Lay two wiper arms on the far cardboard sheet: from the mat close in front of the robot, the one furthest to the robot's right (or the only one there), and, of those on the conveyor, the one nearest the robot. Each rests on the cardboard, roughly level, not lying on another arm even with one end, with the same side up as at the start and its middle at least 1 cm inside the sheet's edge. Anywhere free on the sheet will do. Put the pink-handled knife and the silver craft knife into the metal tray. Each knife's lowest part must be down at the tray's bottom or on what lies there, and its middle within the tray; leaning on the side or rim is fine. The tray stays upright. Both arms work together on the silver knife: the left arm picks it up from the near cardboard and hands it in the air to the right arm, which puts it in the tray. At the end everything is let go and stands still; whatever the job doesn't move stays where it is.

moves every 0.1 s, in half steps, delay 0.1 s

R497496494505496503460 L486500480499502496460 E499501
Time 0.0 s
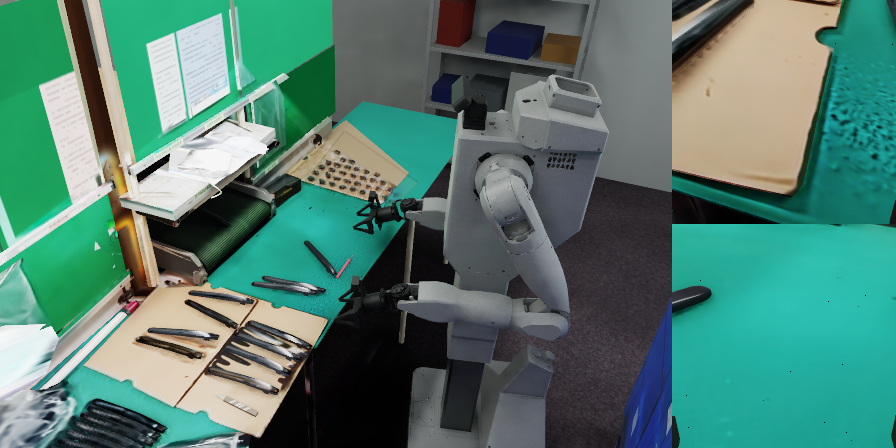C534 R519818720408535518519500598089e674808685 L500820598409539516516498599089e657807576 E500549

R497496496509494505460 L472496458497506494460
R495496493513492506466 L457492440495506495460
R495496493515490505487 L452490435493506495479
R494496491515488505500 L453492441495508493495
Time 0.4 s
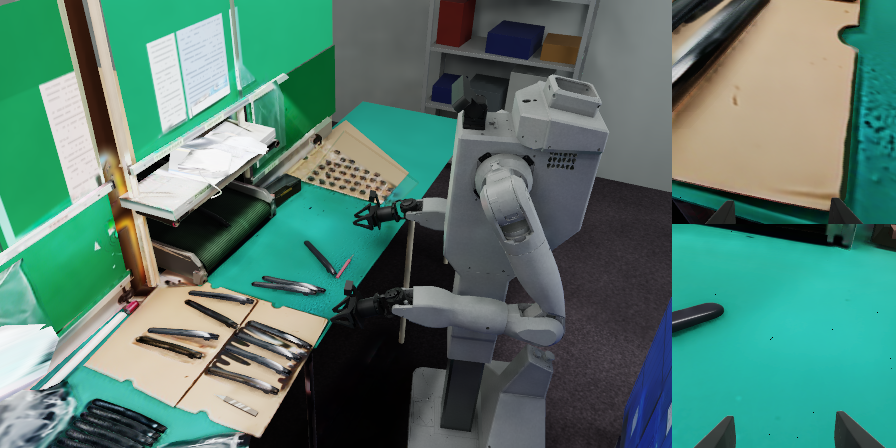C534 R517815718406529515515496599041e675808688 L495820591411542518519499598036e651809571 E500549

R496496490516490507500 L456494443495508493500
R494496491516490507500 L455492439495508493500
R494496489513490506500 L455492439495508493500
R494496489515488505500 L455492439495508493500
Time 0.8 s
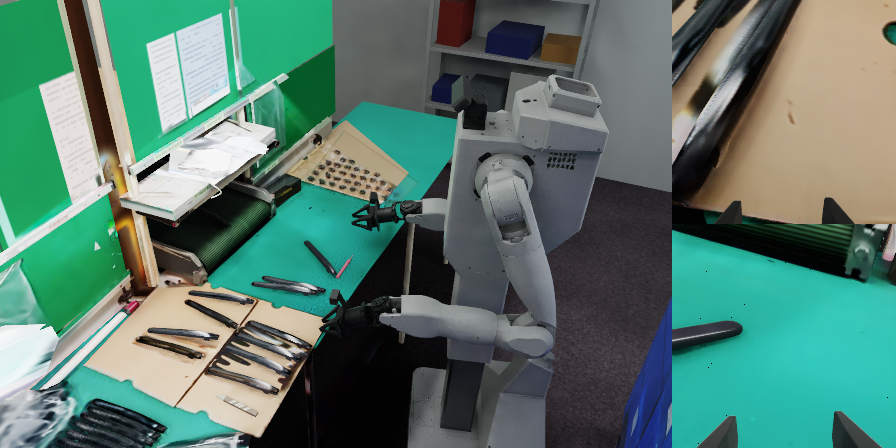C534 R515813715403522510508488599040e676807693 L486821580415549522525500597033e640811561 E500549

R494494489516488507500 L455490439495508493500
R492494491516490507500 L455490439495508493500e442486423
R492496491516490507500 L455490437495506493500e444480420
R492494489514488508500 L454490435493508493500
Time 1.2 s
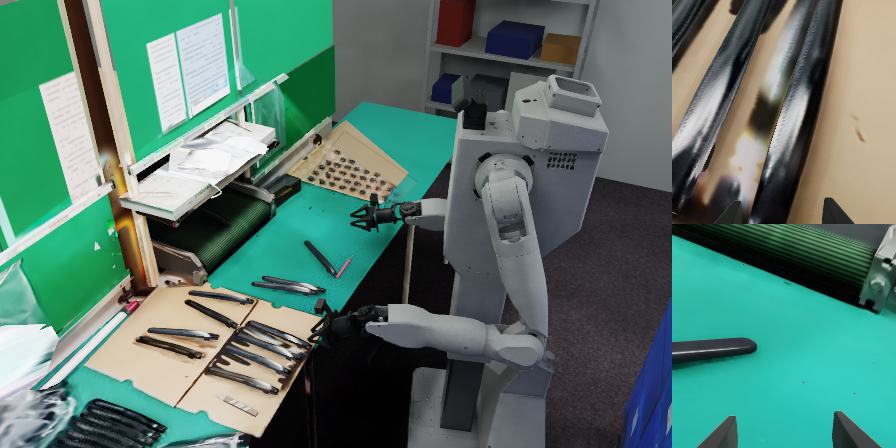C534 R514810712401516504501479598040e676807698 L478821569420554525530500595033e629809548 E500549

R492494489514488508500 L454490433493508493500
R492494491516490507500 L454490435495508493500
R492494489516490507500 L454488435495506493500
R492494489516490507500 L454488435495506493500
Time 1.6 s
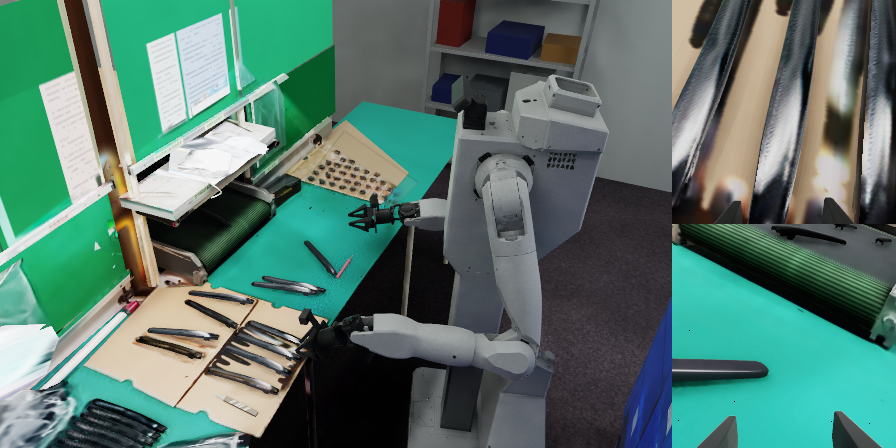C534 R512808709400509498495471596040e675807703 L470821558425560528536501593033e618805535 E500549

R492494489516490509500 L455488437495506493500e445458430
R494494489516488509500 L454488435495506493500e445452428
R494496491514488508500 L454486433493508493500
R492496491516490507500 L454486433495508493500
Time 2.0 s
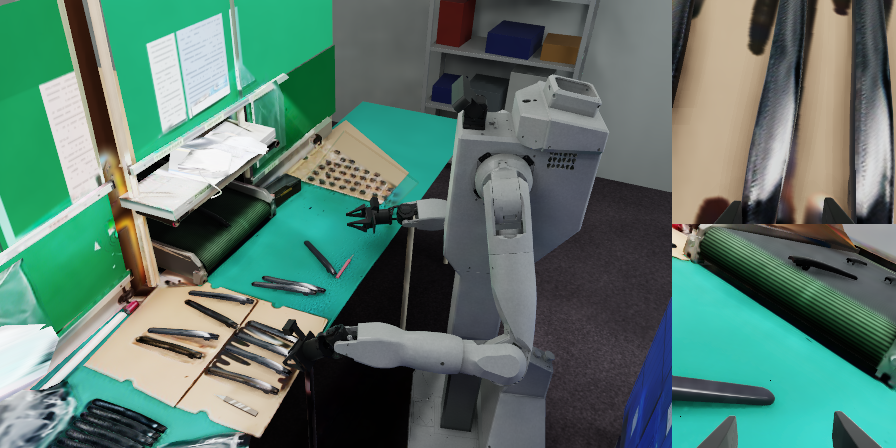C534 R510806705400502490490462592040e673807708 L462821546431566530540501592033e607798524 E500549

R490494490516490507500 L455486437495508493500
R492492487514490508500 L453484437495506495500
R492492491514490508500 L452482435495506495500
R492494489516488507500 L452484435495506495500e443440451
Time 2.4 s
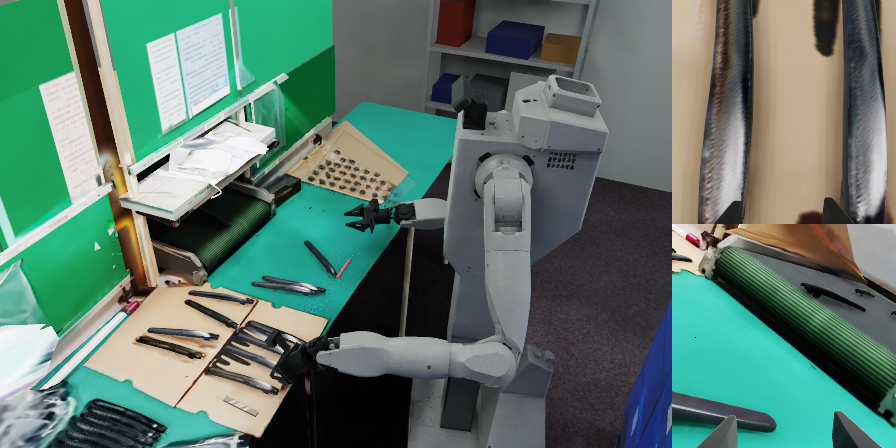C534 R508803702401497483486453587040e671807713 L454822535437571532545501589033e597789515 E500549

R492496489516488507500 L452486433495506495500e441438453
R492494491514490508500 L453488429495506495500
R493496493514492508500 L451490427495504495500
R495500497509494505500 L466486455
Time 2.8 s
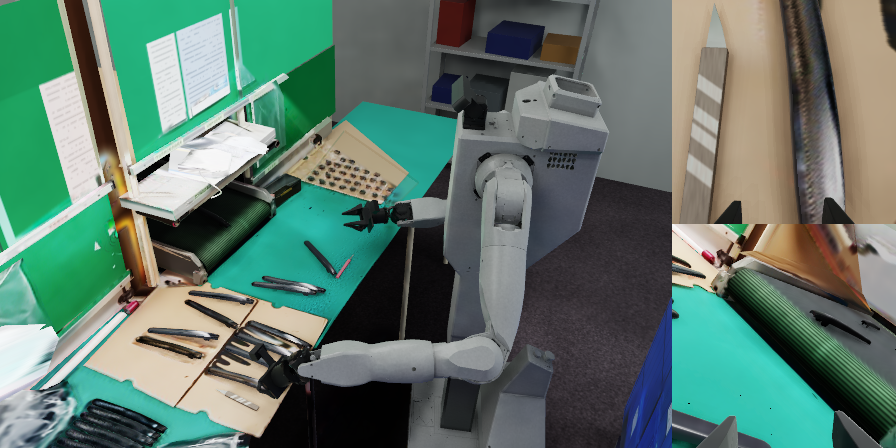C534 R506801699403493475483445582040e668807717 L446823524443575534550499587033e586780508 E500549

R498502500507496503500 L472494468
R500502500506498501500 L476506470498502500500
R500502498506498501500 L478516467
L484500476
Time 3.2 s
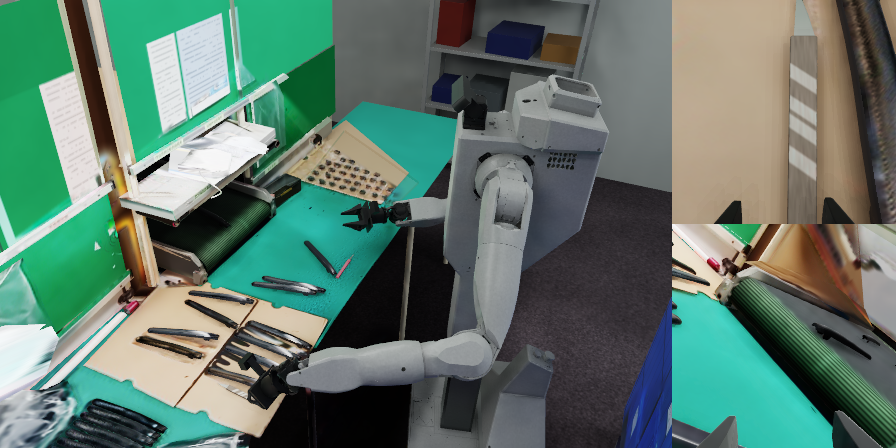C534 R506801698404492473482442579040e667807719 L441826518445576533551500586033e580777508 E500549

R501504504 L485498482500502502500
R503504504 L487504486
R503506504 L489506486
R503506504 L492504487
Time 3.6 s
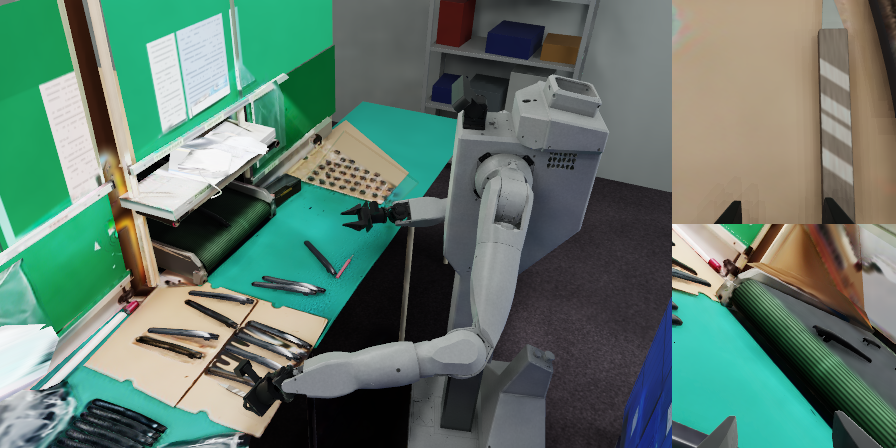C534 R505800698404492472482441579040e666807720 L439828514445576533552500585033e576776509 E500549

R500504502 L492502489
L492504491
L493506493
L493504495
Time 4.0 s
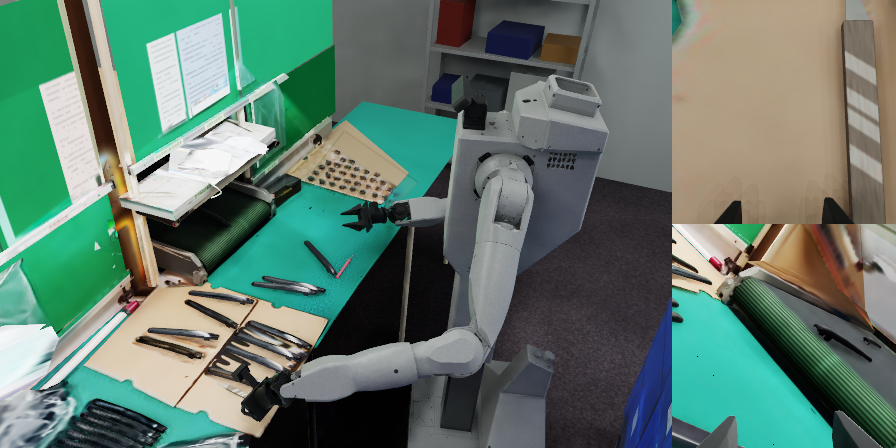C534 R505801698404492472482440578040e666807720 L437830512445576533552501586033e575776510 E500549

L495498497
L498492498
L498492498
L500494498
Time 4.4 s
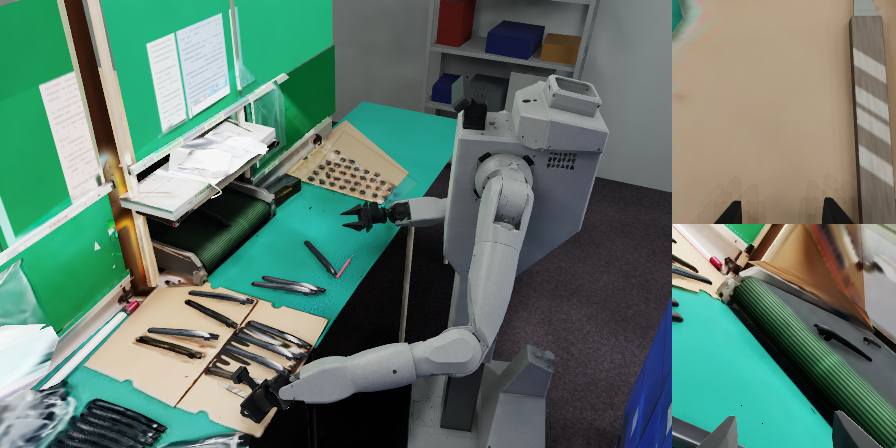C534 R505801698404492472482440578040e666807720 L437831512445576533552500586033e574776510 E500549

L500494498
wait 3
L505500517
L509502531
L512502534500502498500
L513510528
L510508525
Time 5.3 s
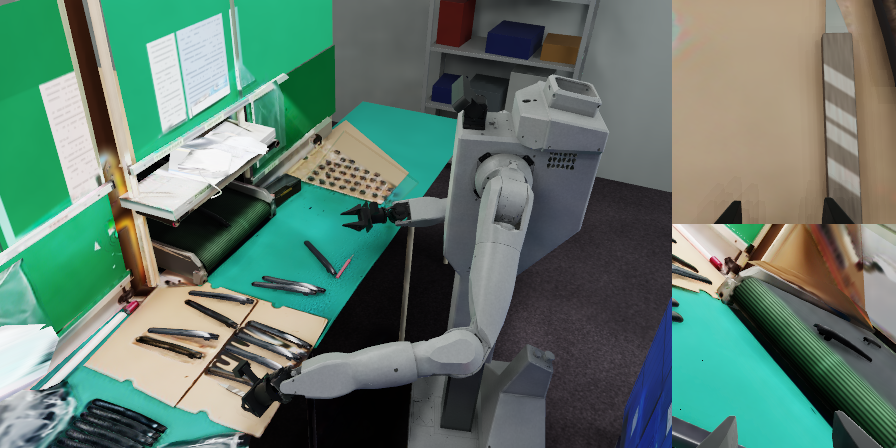C534 R505801698404492472482440578040e666807720 L438829516445576534553501585033e575777510 E500549

L509506519
L509506519500502500500
L507504515
L505502515
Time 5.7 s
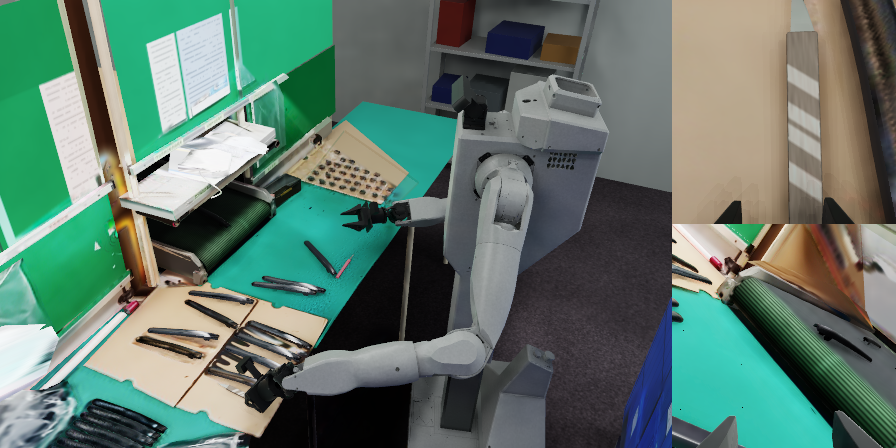C534 R505801698404492472482440578040e666807720 L439830520445577534554501584033e577778510 E500549

L505502515
L506504509
L505506503
L502504500
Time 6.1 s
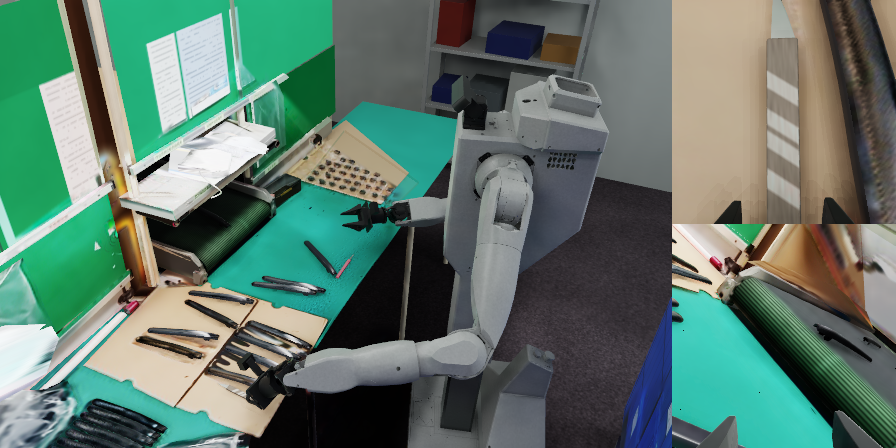C534 R505801698404492472482440578040e666807720 L440830522445576534554501584033e578779510 E500549

hold
hold
hold
L499506504
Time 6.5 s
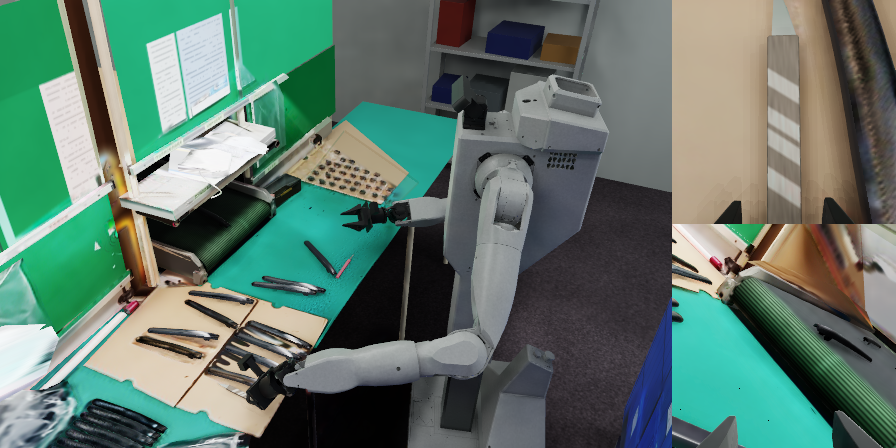C534 R505801698404492472482440578040e666807720 L440830522445577534554501584033e578779510 E500549

L495512507
L495510507
L495510507
L494508501
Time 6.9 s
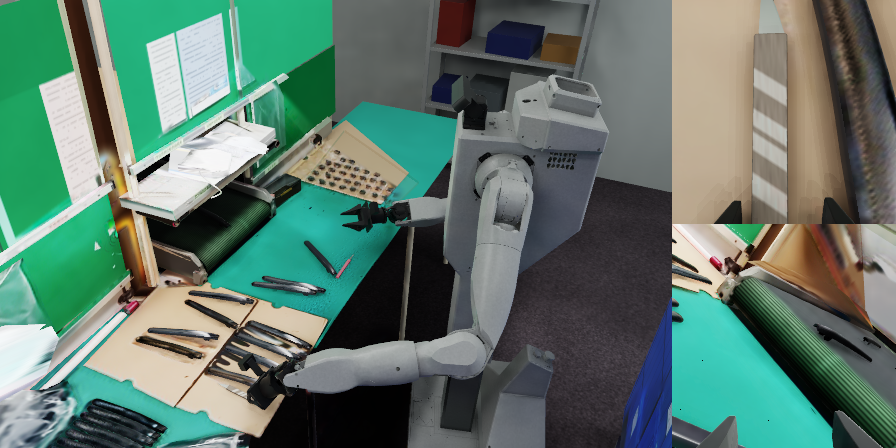C534 R505801698404492472482440578040e666807720 L440832524446577535554500584033e578780511 E500549

L494506499
L494508499
L500500500
L500500500
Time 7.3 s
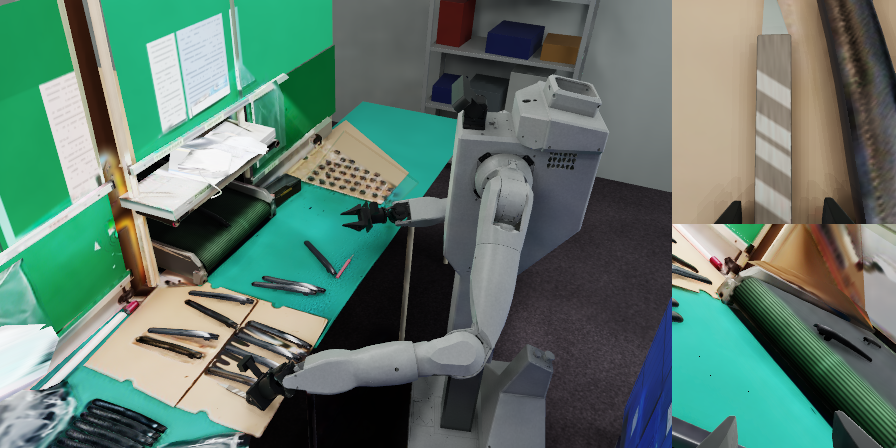C534 R505801698404492472482440578040e666807720 L439832523445576535554500584033e577780512 E500549

hold
hold
L498500498500500500467
L498498498500500500467
L500500502500500500482
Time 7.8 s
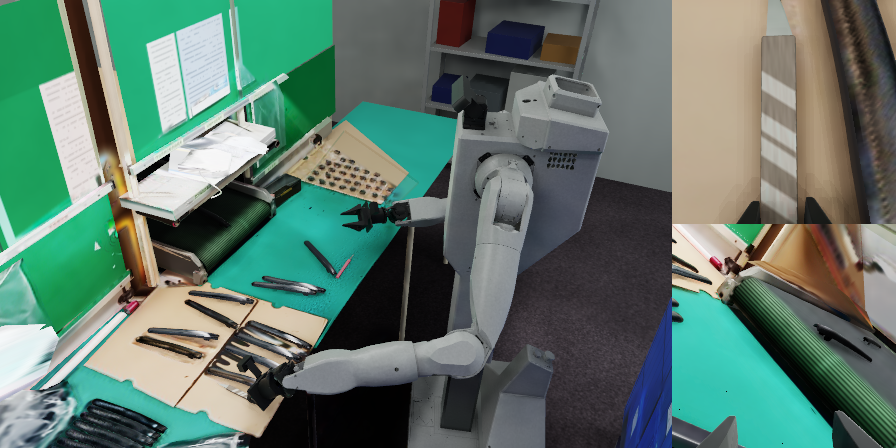C534 R505801698404492472482440578040e666807720 L439832523445576534553500585016e577780512 E500549

L500500500500500500486
L500500500500500500486
L500500500500500500486
L500478502
L500452500
L500434500
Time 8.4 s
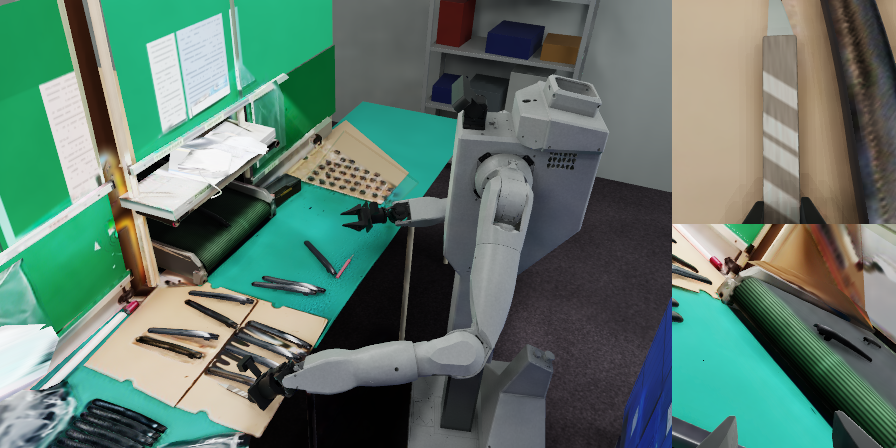C534 R505801698404492472482440578040e666807720 L439831524446577534553500585015e577779512 E500549

L497418492
L499448492
L502482498
L504502501
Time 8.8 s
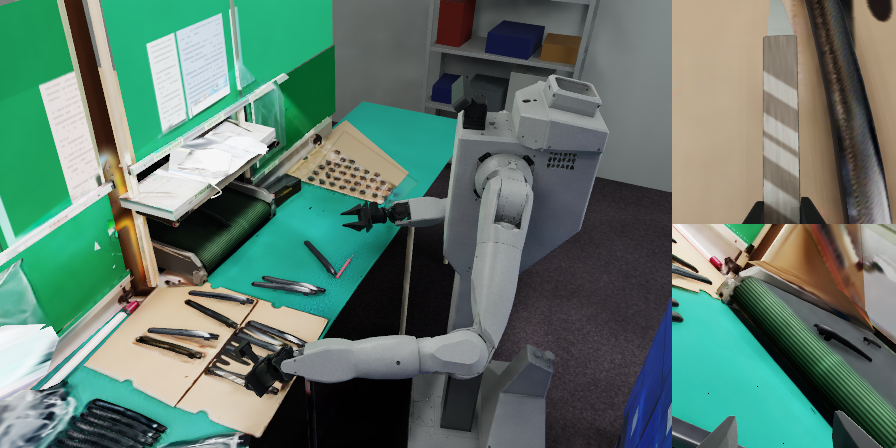C534 R505801698404492472482440578040e666807720 L438818522444576533553502585015e577776508 E500549

L505508505
L502504502
hold
hold
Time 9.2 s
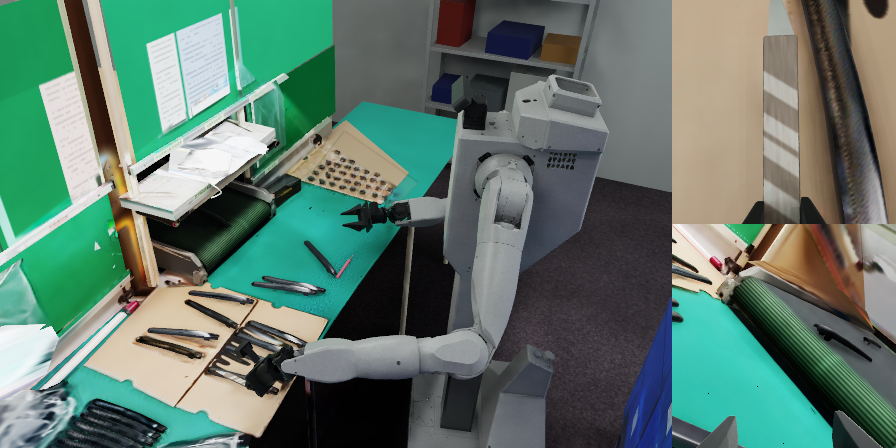C534 R505801698404492472482440578040e666807720 L439819523445576534553501585015e577776508 E500549

B505499497
B509499493
B514498491
B517498490
B519497488
B519497488
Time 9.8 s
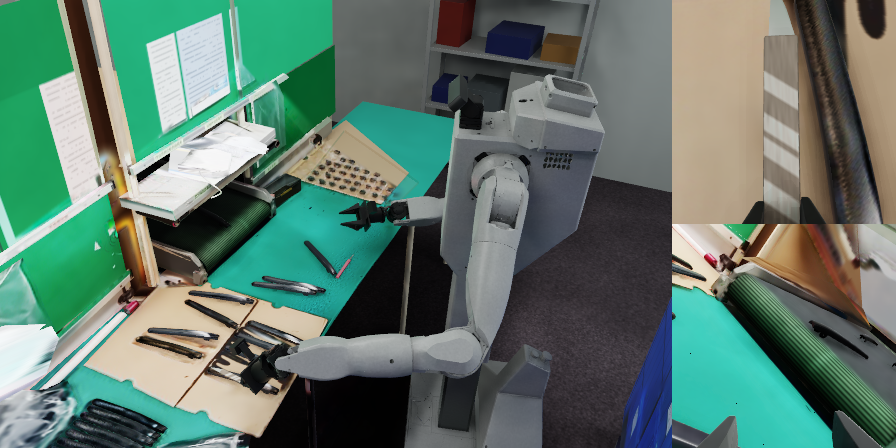C534 R503801700404492473483440578040e665807720 L434819526445576535555501584015e573776509 E500549

B519497488
B519497489
B519497489
B519497489
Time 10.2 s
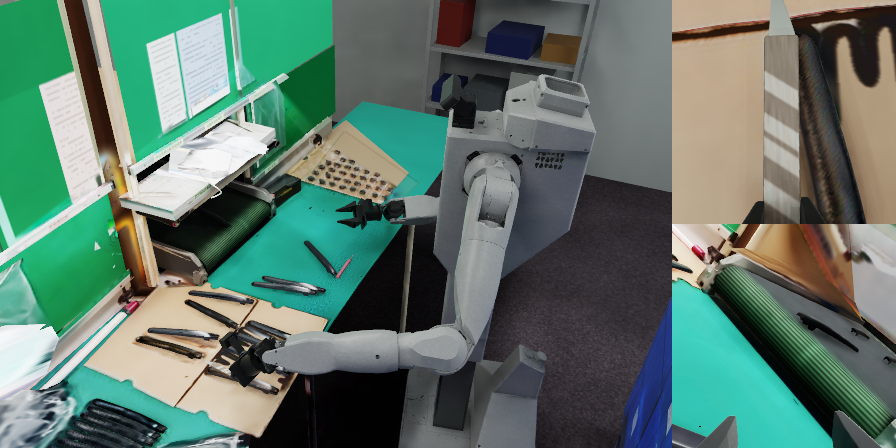C534 R500801705403492476485440579040e662807720 L427819532446576536557501582015e565776512 E500549

B519497489
B519497489
B518497489
B518496488
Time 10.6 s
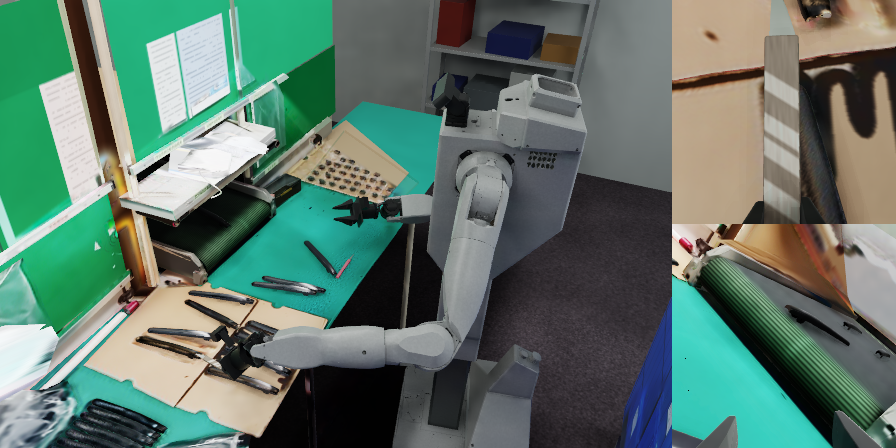C534 R497801709403492478487440579040e659807721 L420819538447576537559501581014e557776515 E500549

B518496488
B519496488
B519497489
B519497489
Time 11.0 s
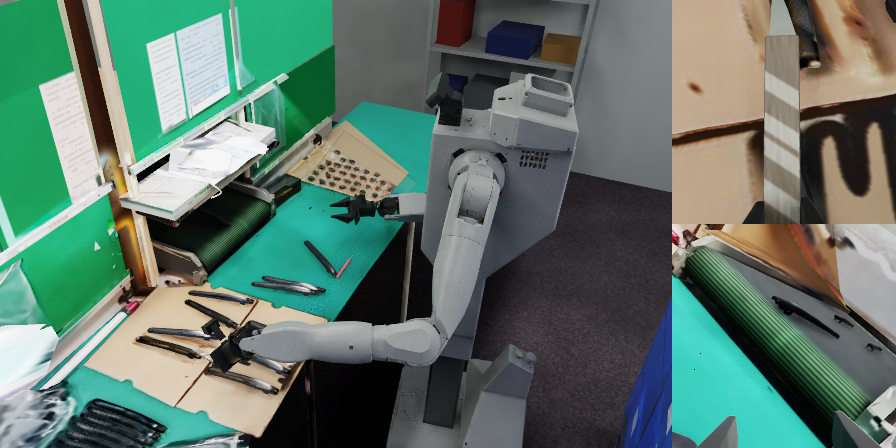C534 R495801713402492480489440579040e657807721 L413819545448576539561501579014e550776518 E500549

B519497489
B519497489
B514497492
B509498496
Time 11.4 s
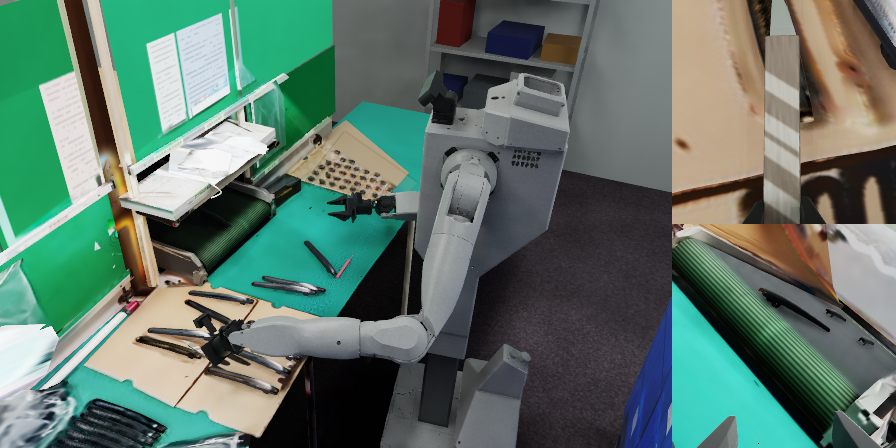C534 R492801717402492483490440580040e654807721 L406819551449576540562501578014e543776520 E500549

B505498498
hold
hold
hold
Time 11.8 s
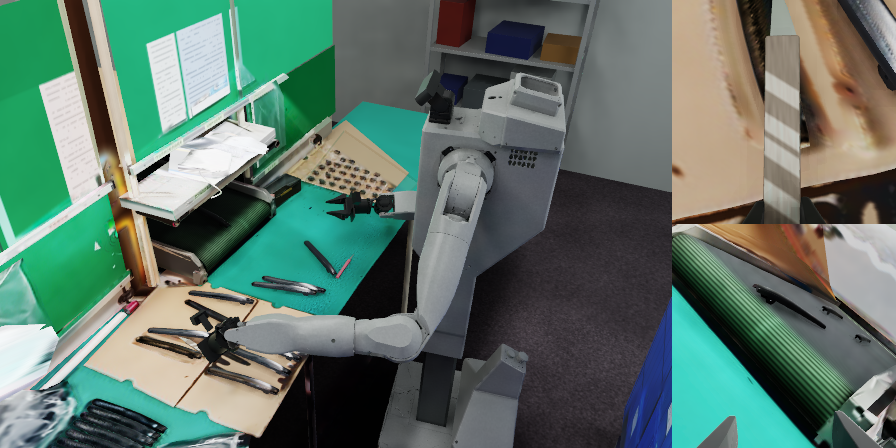C534 R491801719402492483491440580040e653807722 L404819553449576540563501578014e540776522 E500549

hold
R491498490507494504500 L511496522502500501490
R482496480515488508500 L523494543503498503490
R474492475518484511500 L535496562506498505490
R469488474521482513500 L540502570507500502490
R469490472521482513500 L541506567506500500490
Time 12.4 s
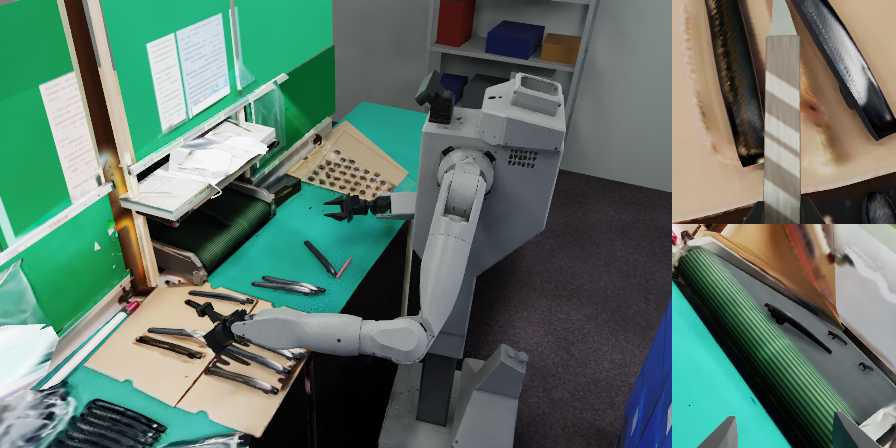C534 R488801715404489474488432572040e649807726 L408816561446574542562500579014e544780523 E500549

R469490474522482512500 L537500566505498503490
R469490474522482512500 L534492565506498505490e531522507
R469490474521482513500 L537492566507498504490e529518506
R469490474521484513500 L537496562505498503490
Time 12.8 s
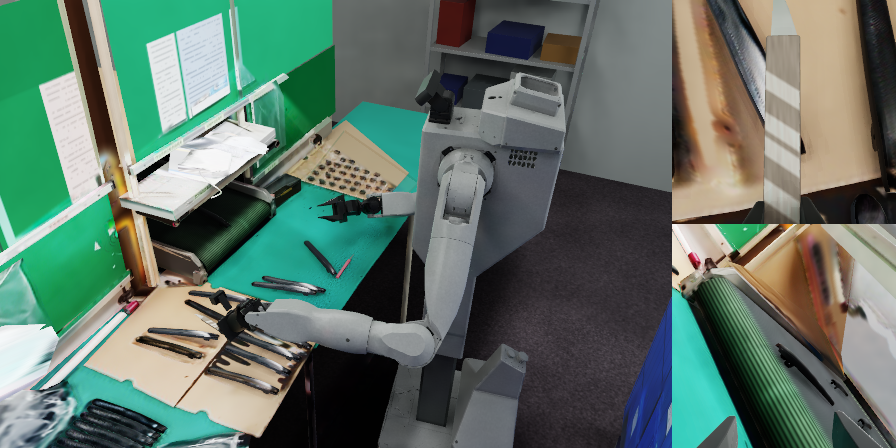C534 R483799708410486460486420559040e641807732 L414815574444570544561498580014e550785526 E500549

R469490474521484513500 L535494561505498503490
R469488474521482513500 L537494566507498504490
R469490474522482512500 L537494566506498505490
R469488474522482512500 L536496564505498503490e524518511
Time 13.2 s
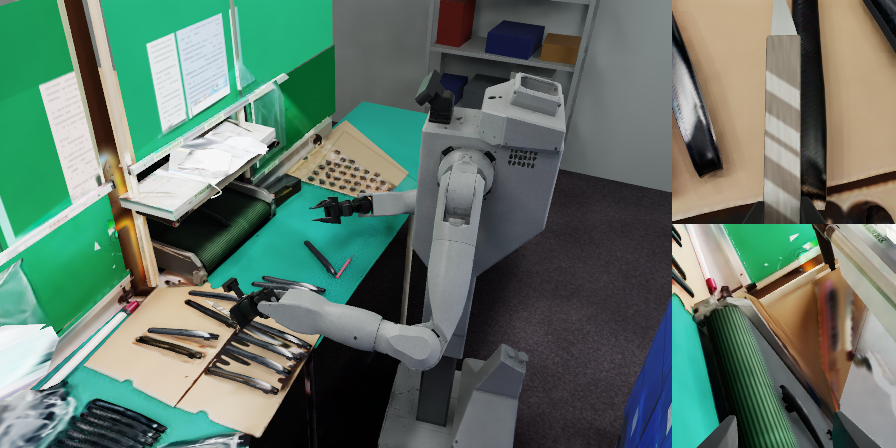C534 R477798702417485447487411545040e632808736 L421813586441567545559497580014e555790529 E500549

R469488474521482513500 L536494564507498502490e521512506
R469488474521484513500 L535490562505500503490
R467490474521484513500 L532488559504498505490
R469488472521482513500 L534490565506496505490
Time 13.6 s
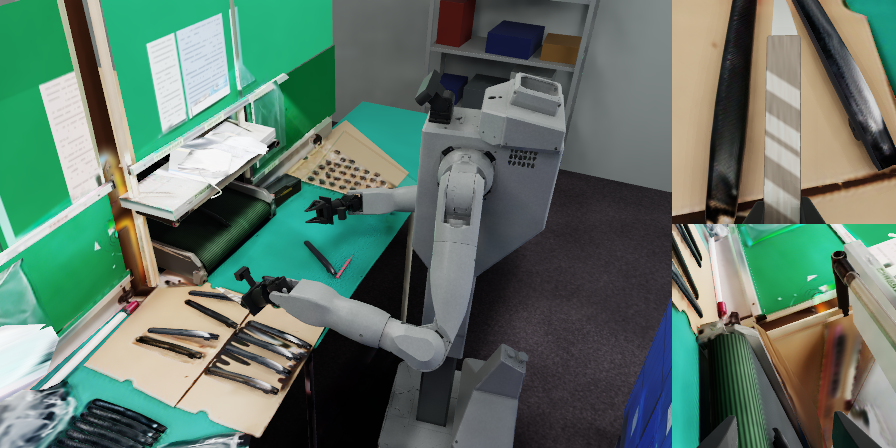C534 R472797696425488435490405529040e621807740 L427811599439564547558495581014e560794532 E500549

R469488474521482513500 L537492566507498504490e522518516
R468486476521484513500e439478539 L537494566507498504490e517510509
R467488474521484513500e437472546 L535492561505500503490
R469488480525482513500 L528484552504496505490
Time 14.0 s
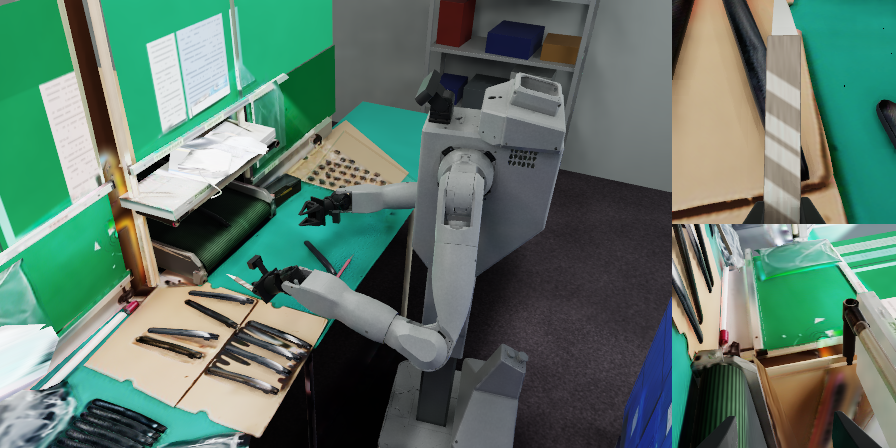C534 R467796689435492424496401514040e610805744 L435810612438561549557492582014e564799537 E500549

R466484483523484514500 L533488561506496505490
R466484477521484513500 L537490568507498504490e513512517
R470490469521482513500e430462540 L539494568507498502490e508506506
R469490467521482513500e429454549 L534488559506500505490
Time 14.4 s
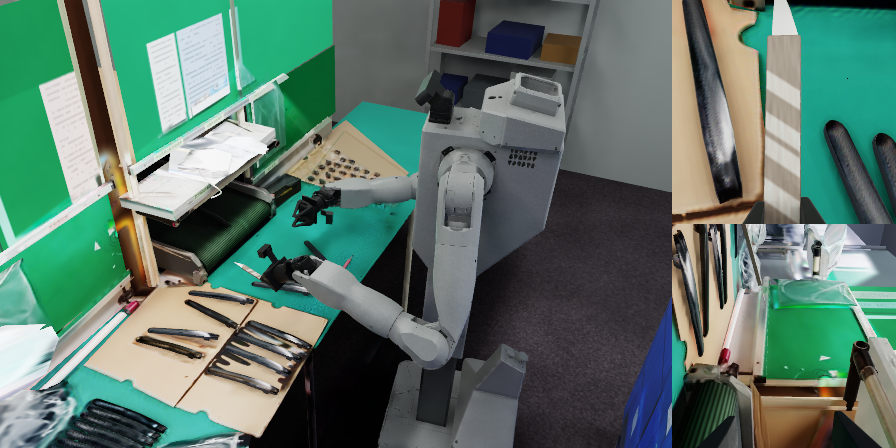C534 R462795685445500416504400498040e598801750 L441808625435557550555491583014e567803543 E500549

R467488474525482513500e424450546 L524480551504496507490
R459480487526484515500 L529484560506496507490
R458478486524482516500 L538490572507500504490e506510519
R464482471521482515500e423452523 L535488567507498504490e499504511
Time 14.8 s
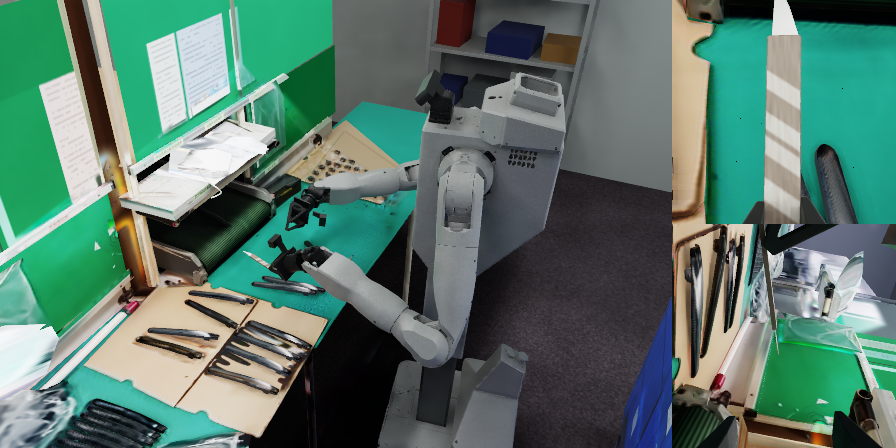C534 R456795680456510411514403483040e586793756 L447805636431553550554490584014e569805547 E500549

R466490458521482513500e422446526 L529484556506498505490
R464492458521484513500e424448517 L520476552504496507490
R457488461518488511500e425452506 L525476563506496507490
R457484461511494509500 L530482564507498504490e496508522
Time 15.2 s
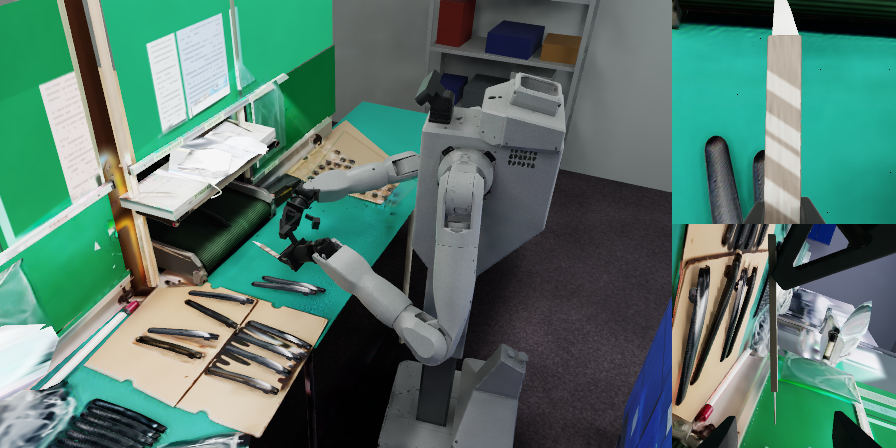C534 R452796671466519408523406473040e573786758 L454804648430550550553489584014e570807551 E500549

R469488453504498505500 L526484553507498504490e493502511
R484500453 L509486522
R494514454e472482498 L491488498
R493514464e471472507 L496490501
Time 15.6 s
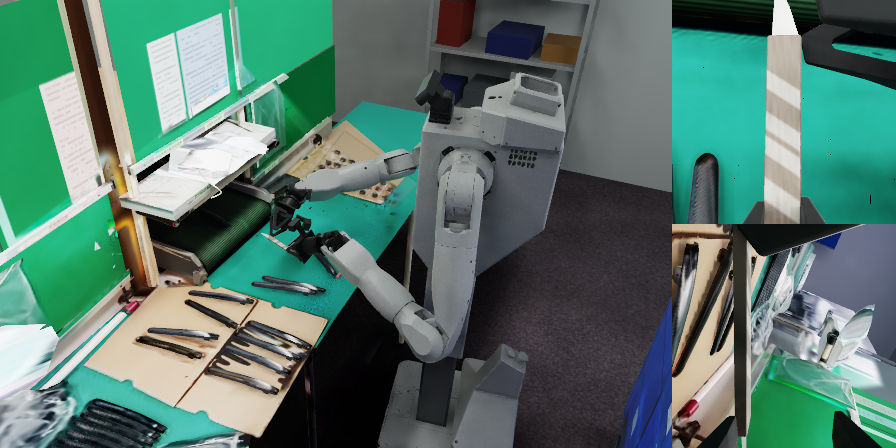C534 R446794664466520408526408470040e565782756 L458803656428548551551487585014e570809555 E500549

R488502474 L499492502e479488477
R479480494497502505461 L498496501e479488477
R491486497499500502461 L494494495
R498494499498500501477 L494494493
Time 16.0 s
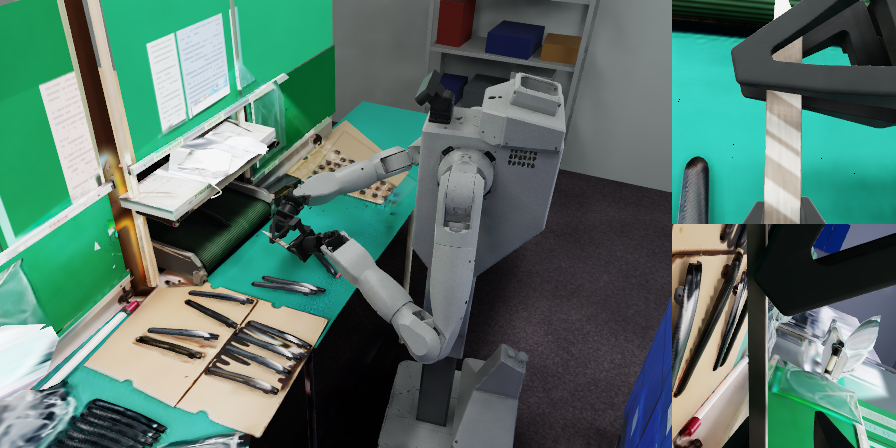C534 R445797659468522408526409469015e561780756 L458802657429546552553487584014e568807552 E500549

R499494496
R499496496
R499494498
R499494496 L502502499500500500521
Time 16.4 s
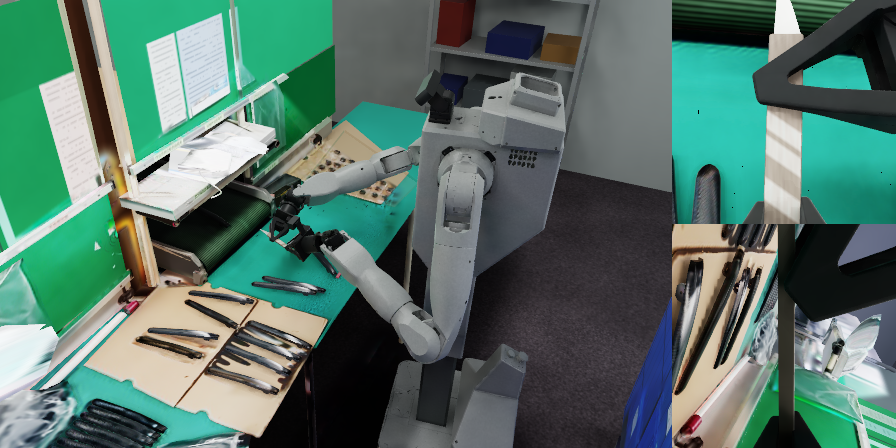C534 R445797660467521408526409469005e561780756 L458801657428546551552488584014e568807552 E500549

R498496499 L502502499500500500521
Re490478516 L506504498500500500518
Re489472520 L509506495e491486471
R480490517 L518510490e497482461
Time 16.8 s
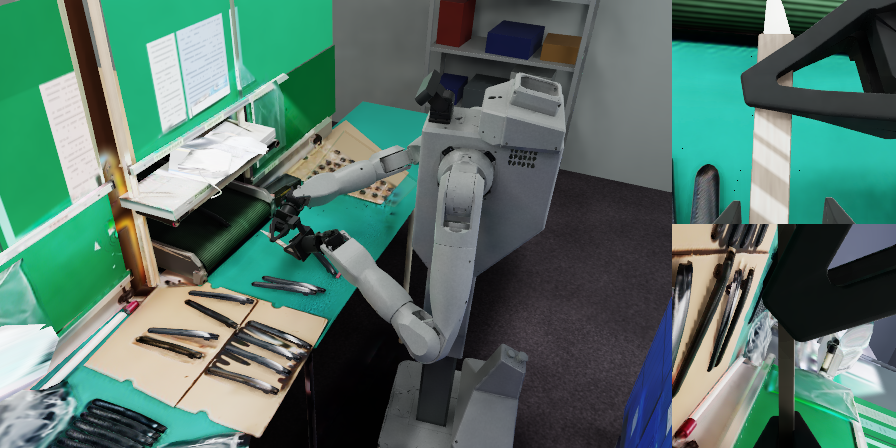C534 R446796658468520407526408471005e560779756 L458801657427546551552487585034e568807551 E500549

R460480533502504499496 L524512484
R458482546500510494496 L528514504496512499515
R467484556499514490496e492464530 L538528528488522495515
R492496563497518484496e516466547 L539530545486528494509
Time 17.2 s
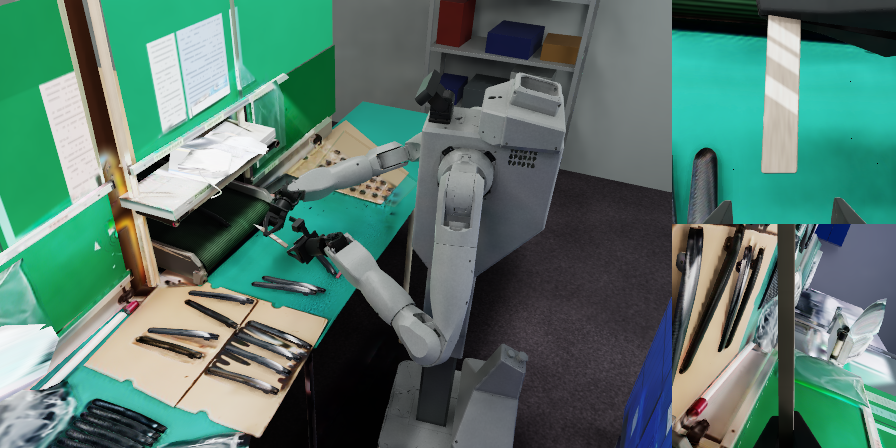C534 R439793664465521409522407470005e558775758 L463804657430547554555488582044e566804545 E500549

R504506576501524481496 L527520542485528498500e441474478
R517512578500526479496 L522518539485526498500e430470477
R524522574499524477496 L523520537483528499500
R529522569499524477496 L525518541485528498500
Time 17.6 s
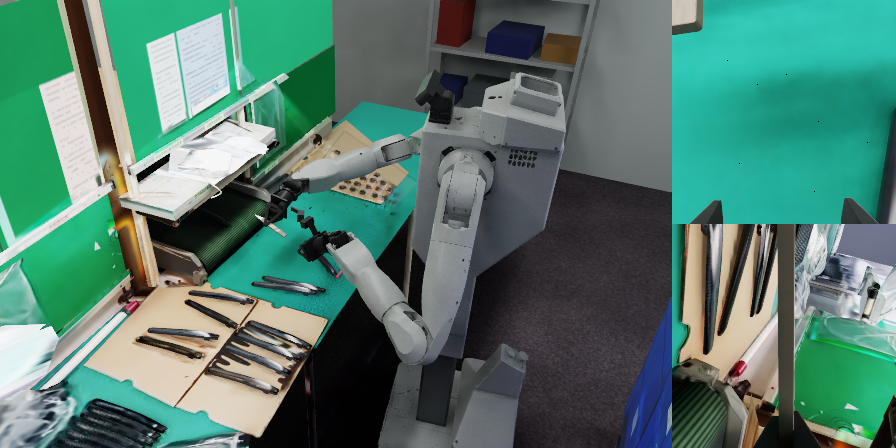C534 R439792677454526415505405468005e563771766 L472810666444556561571494570049e557800542 E500549

R527520569498526478496 L528520546485528498500
R525514570498526478496 L528526546486526496500e430472502
R525518572499526477496 L525526543487526498500e426468503
R525518570499526477496 L519530536487522500500
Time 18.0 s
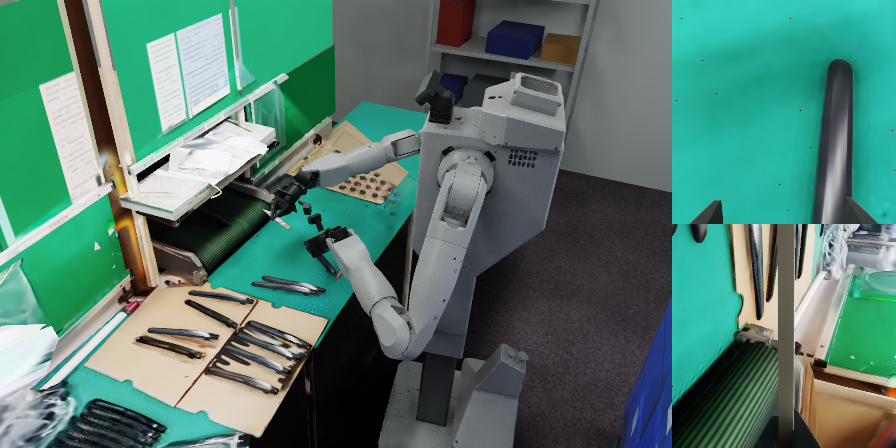C534 R443795691445534424485406469005e573770774 L481816677459564565584497555049e547797543 E500549

R525516570498526478496 L510530533490518501500
R525518570498526478496 L510540528494510500500e462488513
R526518572498526478496 L523552529495508497500e472492512
R517516543500516485496 L506526515
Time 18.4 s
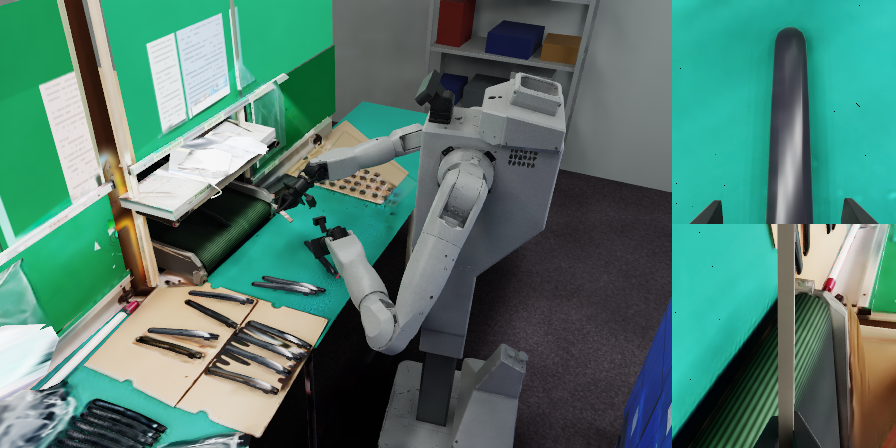C534 R447796704438542434466409475005e582767780 L486825683468569565590500544049e538793545 E500549

R515514537500514487496 L489502503
R516514541498516486496 L490492503
R520512538498516486496 L498496501e474480491
R512514528499510490496 Le471476488
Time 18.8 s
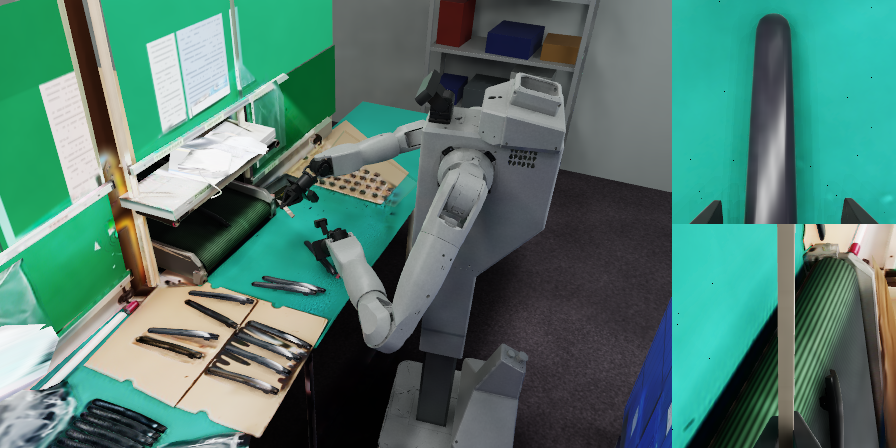C534 R450798713435547441456413479005e586765783 L486827685468570564590500544049e536793546 E500549

R509512524500510492496 L493496498
R509510522497510490496 L488494495
R511512522499510490496 L506504500
R510512520500508492496e514500504 L511508501e474478491
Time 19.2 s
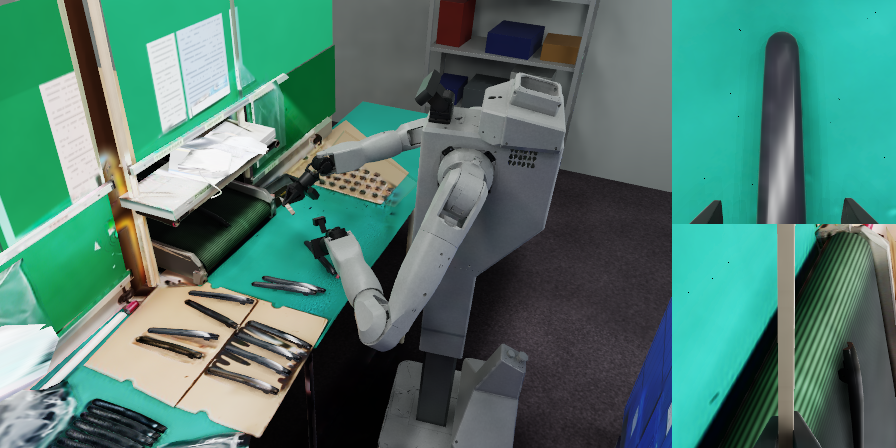C534 R451798718434551444450415482005e589763785 L485826685468569565590500544049e533790545 E500549

R510510518498508494496e513500502 Le470474490
R510514514498506494496 L487492498
R512518511500506492496 L487492500
R510514514500506492496 L506506500
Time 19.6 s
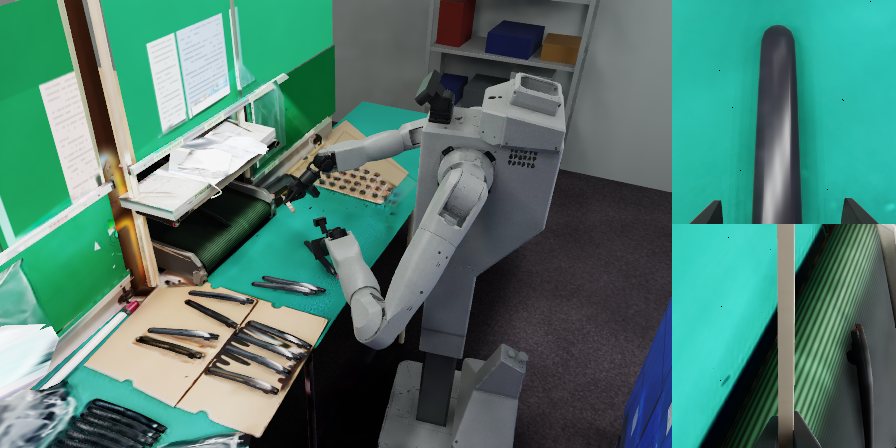C534 R452798721433552447447417484005e591763785 L484825685468569565590501544049e530788544 E500549

R509510508498504494496 L513508500e484484494
R505510503 L504504501e484484494
R504510501 L491494498
R504508499 L489492499
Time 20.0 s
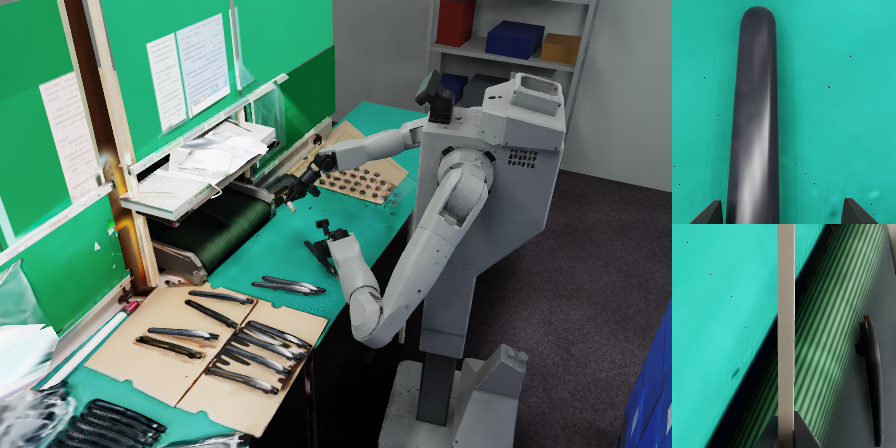C534 R452799722434554448445418485005e592763786 L487827685470570565590499543049e529787544 E500549

R504508499 L502502501
R504510499 L508508500
R504508501 L504504501
R504508499
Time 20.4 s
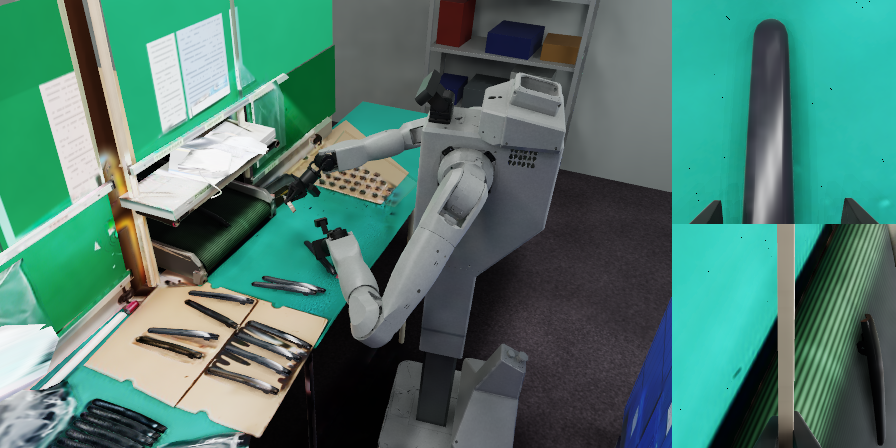C534 R453800723434554448444418486005e592763786 L486827685469569565590500543049e528786544 E500549

hold
hold
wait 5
R507502523500508494496 L497512497
R513506544500516485496 L496526495
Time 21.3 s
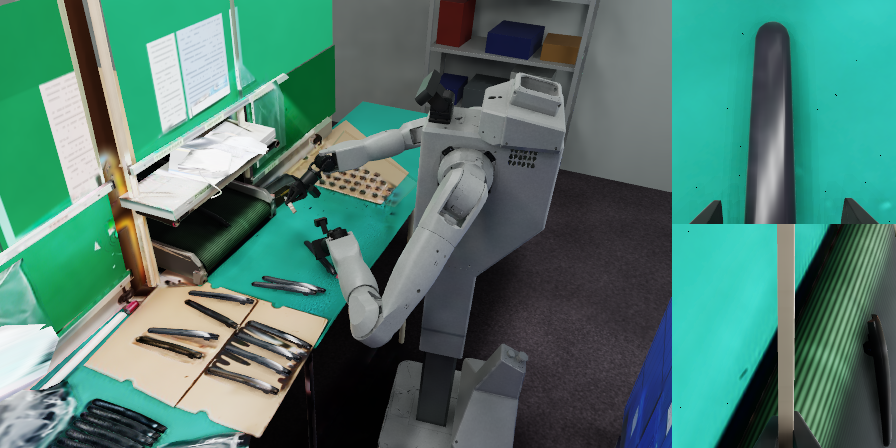C534 R453800723434555449443419487005e592762786 L485827685468569565590500544049e528786544 E500549

R520508565501522481496 L494534493500500500488
R520508573501526481496 L496532493500500500488
R520502573499526482496 L499518496500500500460e491492497
R522504573498526480496 L502508499499502498463e487488498
